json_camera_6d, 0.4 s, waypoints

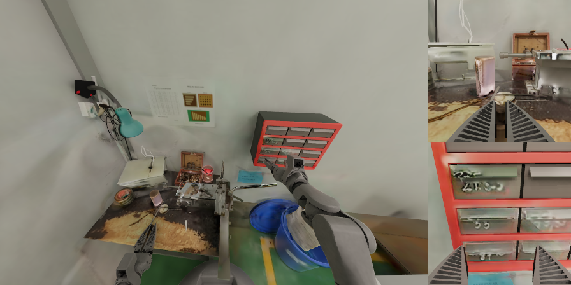R 332 101 653, 12 -25 96, 99 8 -11, 99. L -319 439 622, -2 -40 92, 100 0 2, 14. Base. Camera 757, 1 -84 -54
{"right": {"position": [0.332, 0.101, 0.653], "rotation": [0.048, -0.965, -0.256, 0.991, 0.077, -0.105], "gripper": 0.099}, "left": {"position": [-0.319, 0.439, 0.622], "rotation": [0.007, -0.915, -0.402, 1.000, 0.000, 0.016], "gripper": 0.014}, "base": [0.000, 0.000, 0.000]}

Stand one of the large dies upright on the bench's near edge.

{"right": {"position": [0.332, 0.101, 0.653], "rotation": [0.049, -0.966, -0.256, 0.991, 0.078, -0.104], "gripper": 0.099}, "left": {"position": [-0.319, 0.439, 0.622], "rotation": [0.007, -0.915, -0.403, 1.000, 0.000, 0.016], "gripper": 0.024}, "base": [0.000, 0.000, 0.000]}
